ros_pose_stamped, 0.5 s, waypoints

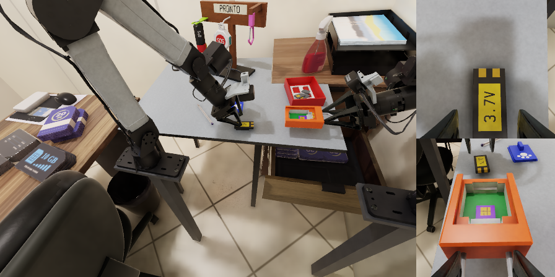R 221 -157 55, -3 91 -42, 100 3 -1, 40. L 208 92 32, 8 -57 -82, -99 -12 -1, 46. Camera -241 4 438, 62 29 -73, 28 -95 -14
right_pose: {position: {x: 0.2211, y: -0.1567, z: 0.0551}, orientation: {x: -0.590, y: -0.600, z: -0.373, w: 0.391}}
right_gripper: {position: 0.0403}
left_pose: {position: {x: 0.2075, y: 0.0919, z: 0.0324}, orientation: {x: 0.713, y: -0.633, z: 0.230, w: 0.196}}
left_gripper: {position: 0.0461}

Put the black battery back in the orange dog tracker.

right_gripper: {position: 0.0000}
left_pose: {position: {x: 0.2061, y: 0.0878, z: 0.0100}, orientation: {x: 0.716, y: -0.632, z: 0.222, w: 0.197}}
left_gripper: {position: 0.0463}
